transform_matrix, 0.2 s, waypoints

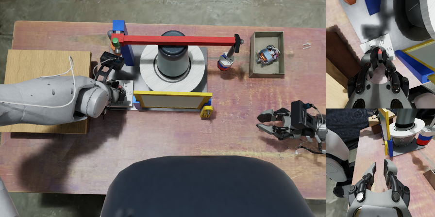R 314 -260 167, 11 96 -26, 96 -17 -23, 21. L 418 178 67, 30 -21 -93, -34 -94 10, 12. Camera 188 23 1067, 17 0 -98, 3 -100 0
right matrix: 0.262 0.959 0.111 0.314 0.224 -0.172 0.959 -0.260 0.939 -0.226 -0.259 0.167; gripper: 0.021
left matrix: 0.894 -0.335 0.298 0.418 -0.283 -0.937 -0.206 0.178 0.348 0.100 -0.932 0.067; gripper: 0.012

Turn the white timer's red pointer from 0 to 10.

right matrix: 0.264 0.959 0.099 0.313 0.232 -0.163 0.959 -0.260 0.936 -0.230 -0.265 0.167; gripper: 0.022
left matrix: 0.826 -0.481 0.293 0.418 -0.414 -0.871 -0.263 0.178 0.382 0.096 -0.919 0.067; gripper: 0.009
